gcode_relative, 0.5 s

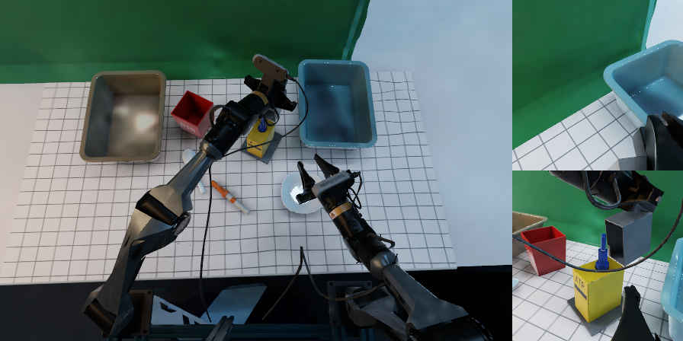R 327 -178 190, 90 42 -14, 42 -91 0, 39. L 550 -123 205, 72 -53 -45, -59 -81 0, 3. Camera 73 -32 878, 33 -2 -94, -3 -100 1

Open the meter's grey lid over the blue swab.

T1 G91 G1 X0.0 Y0.0 Z0.0 A0.0 B0.0 C0.0 S40.5
T2 G91 G1 X6.0 Y-3.4 Z-10.0 A0.1 B-0.5 C-0.3 S2.4
